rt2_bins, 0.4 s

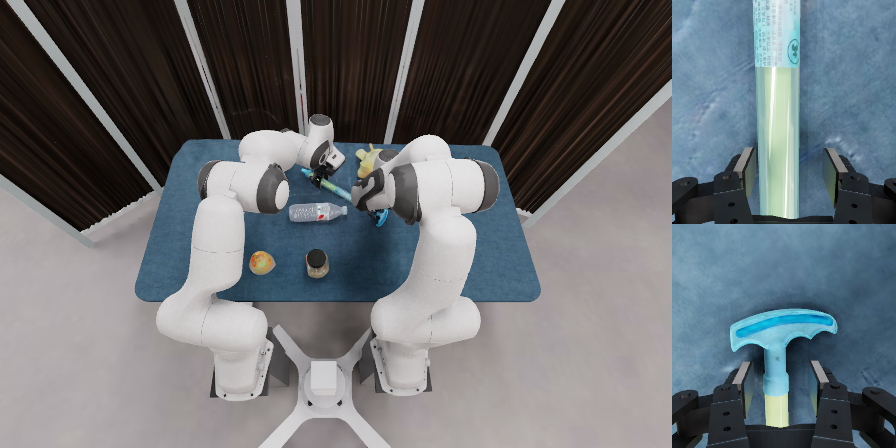R 497 -216 35, 0 0 -100, -80 59 0, 38. L 646 -4 34, -2 0 -100, -80 59 1, 45. Camera -193 -18 1162, 49 -3 -87, -2 -100 2

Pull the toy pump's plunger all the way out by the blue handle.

0 128 128 128 129 128 128 167 128 128 128 128 128 128 141
